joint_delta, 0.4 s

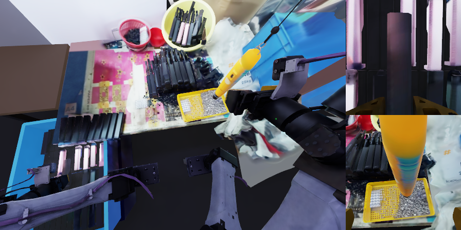R joints -41 39 65 -66 -32 -25, 188 -217 303, 84 -2 -54, -2 -100 1, 93. L joints 93 133 70 -30 22 89, 40 528 -110, 37 -2 -93, 8 -100 5, 22. Camera 51 36 565, 34 -12 -93, -16 -98 8

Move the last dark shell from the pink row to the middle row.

L591489473446499622489
